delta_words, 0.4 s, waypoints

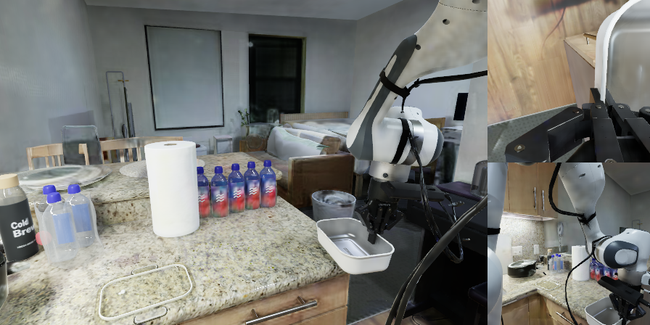R 342 366 628, -13 99 -3, -98 -14 -15, 5. Camera 414, 0 23 97, 100 2 0

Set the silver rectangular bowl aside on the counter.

R right 2 down 4 away 18 tipaway 1 close 5
